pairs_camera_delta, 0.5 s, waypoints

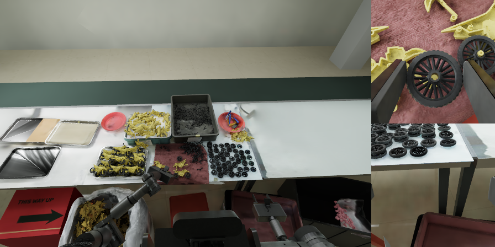R 447 436 1164, -4 -42 91, 100 1 5, 80. L -115 333 1299, 29 18 94, 87 37 -34, 39. Camera 1214, 1 -69 -72

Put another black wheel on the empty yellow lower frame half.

R: rotation rx=+0.1 ry=-0.1 rz=+0.0 | L: position x=-2 y=+12 z=+9 rotation rx=-0.6 ry=+4.5 rz=+4.6 grip=-5
